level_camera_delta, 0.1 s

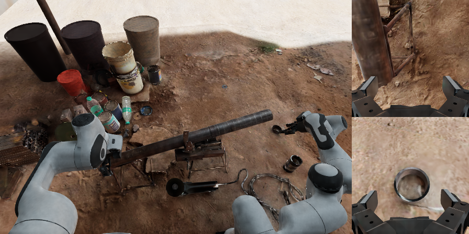R 697 1046 740, -47 77 44, 77 11 63, 85. L -315 792 376, -2 100 0, 10 0 -100, 85. Camera 1098, -2 77 63, 100 3 0

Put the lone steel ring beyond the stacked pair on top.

R503502506499500499499
